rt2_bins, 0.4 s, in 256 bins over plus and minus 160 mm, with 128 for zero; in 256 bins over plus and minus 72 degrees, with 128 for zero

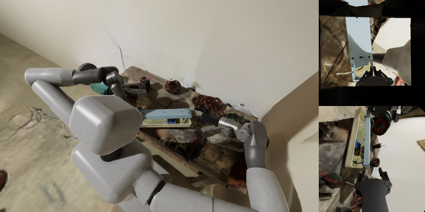R 432 -146 169, 11 91 -40, 29 36 89, 52. L 215 138 128, -10 -56 -82, -72 -52 45, 3. Camera -1 -209 791, 46 35 -82, 60 -80 0

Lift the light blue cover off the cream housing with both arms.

0 128 128 128 128 128 128 78 127 129 130 122 123 128 255
